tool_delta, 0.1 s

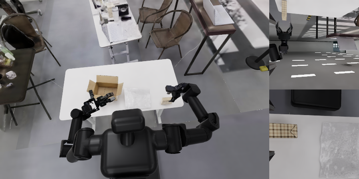R 289 1159 529, -39 92 -3, -8 0 100, 70. L -184 1000 472, 89 0 46, 0 -100 0, 67. Camera 1286, -2 88 47, 100 2 0

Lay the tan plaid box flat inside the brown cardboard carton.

R499499521500501501492 L500500500500500500499
